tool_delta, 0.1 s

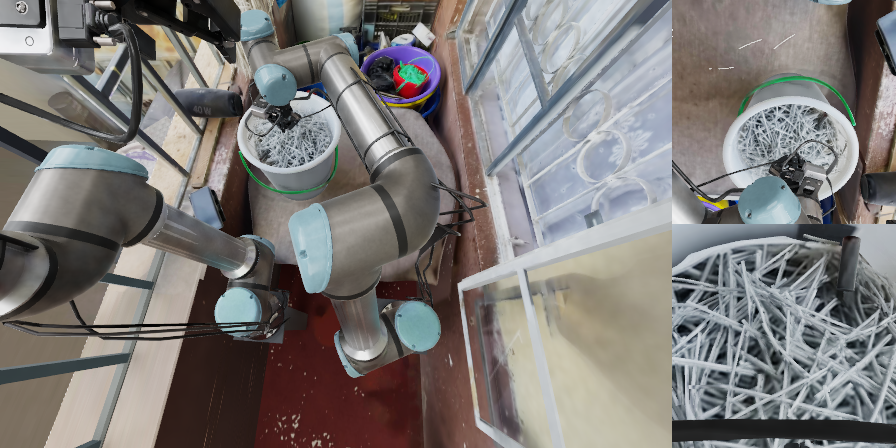R -179 639 580, 0 100 0, -92 0 38, 3. L -168 192 292, 1 88 47, -100 -2 6, 88. Camera 907, -3 93 38, 100 3 0

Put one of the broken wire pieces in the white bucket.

R500500500500500500499
